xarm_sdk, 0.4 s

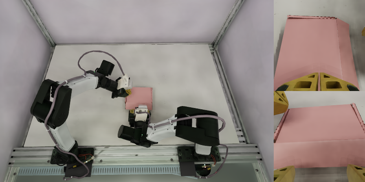R 213 -21 51, 92 0 -40, -3 -100 -7, 56. L 305 31 84, -5 -77 -63, -100 5 2, 0. Camera -112 -5 852, 49 -1 -87, -2 -100 0
right.set_servo_cartesian([212.5, -21.4, 50.7, -169.4, -66.1, -11.5])
right.set_gripper_position(512)
left.set_servo_cartesian([304.9, 31.3, 84.3, 178.1, -50.9, -91.4])
left.set_gripper_position(0)

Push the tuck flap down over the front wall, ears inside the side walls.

right.set_servo_cartesian([222.1, -16.0, 42.0, -182.2, -67.6, 0.0])
right.set_gripper_position(516)
left.set_servo_cartesian([311.8, 24.3, 57.0, 179.5, -49.2, -91.9])
